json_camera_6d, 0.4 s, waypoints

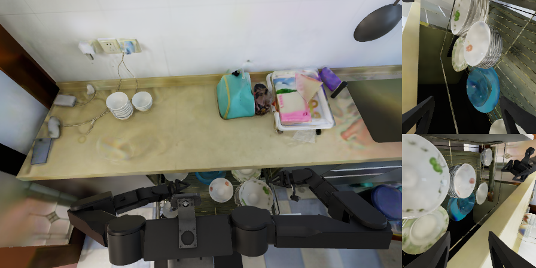R 362 242 1016, -77 30 56, -63 -35 -69, 45. L -86 303 1100, 88 0 48, -31 76 57, 80. Camera 1021, -1 -46 -89
{"right": {"position": [0.362, 0.242, 1.016], "rotation": [0.013, 0.885, -0.465, -0.634, -0.352, -0.688], "gripper": 0.045}, "left": {"position": [-0.086, 0.303, 1.100], "rotation": [0.362, 0.653, -0.665, -0.311, 0.757, 0.575], "gripper": 0.080}}

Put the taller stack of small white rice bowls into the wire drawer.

{"right": {"position": [0.362, 0.242, 1.016], "rotation": [0.012, 0.885, -0.465, -0.635, -0.353, -0.688], "gripper": 0.046}, "left": {"position": [-0.168, 0.207, 1.021], "rotation": [0.510, 0.318, -0.799, 0.003, 0.929, 0.371], "gripper": 0.081}}
